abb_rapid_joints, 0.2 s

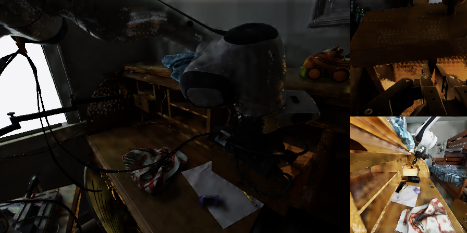R joints 35 33 -53 -108 62 138 -65, 696 -123 219, 40 13 -91, -22 97 5, 10. Camera 369 -393 521, 28 88 -39, 94 -33 -7
MoveAbsJ [34.6,32.9,-52.9,-107.7,62.1,137.8,-64.7], vmax, fine, tool0;
g_MoveTo 9.7;

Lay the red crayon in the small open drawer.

MoveAbsJ [32.4,34.4,-50.2,-106.5,66.1,139.2,-68.4], vmax, fine, tool0;
g_MoveTo 0.1;
